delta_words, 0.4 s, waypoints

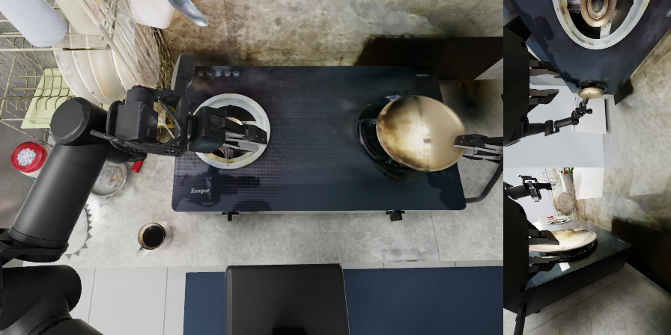R 504 610 230, -71 58 39, 50 81 -29, 25. L 7 488 194, 87 49 1, 49 -87 2, 29. Camera 826, 0 96 28, 100 0 0

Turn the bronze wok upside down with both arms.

R left 12 down 9 away 4 tipaway 0 close 1 L right 0 tipaway 0 open 1
